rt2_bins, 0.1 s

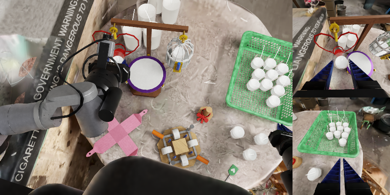R 427 -401 107, 77 4 -64, 6 -100 0, 11. L 460 201 221, 81 9 -58, 11 -99 0, 50. Camera 138 7 914, 30 9 -95, 27 -96 0

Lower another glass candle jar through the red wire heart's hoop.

0 128 128 128 128 128 128 229 129 131 128 128 127 131 160
